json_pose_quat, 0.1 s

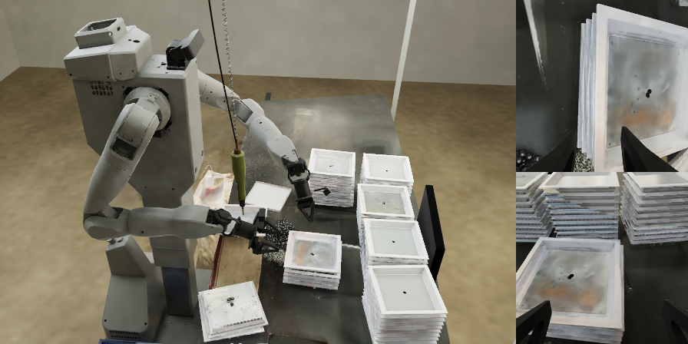R 451 -240 209, 94 1 -34, 1 -100 -1, 89. L 572 -44 159, 31 -44 -84, -5 -89 45, 35. Camera 506 -1479 1349, -8 82 -56, 100 10 0
{"right": {"position": [0.451, -0.240, 0.209], "rotation": [0.008, -0.820, 0.001, -0.572], "gripper": 0.089}, "left": {"position": [0.572, -0.044, 0.159], "rotation": [0.233, 0.959, 0.012, 0.159], "gripper": 0.035}}

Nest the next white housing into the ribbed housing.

{"right": {"position": [0.452, -0.240, 0.211]}, "left": {"position": [0.575, -0.050, 0.153], "rotation": [0.234, 0.959, 0.012, 0.163], "gripper": 0.036}}
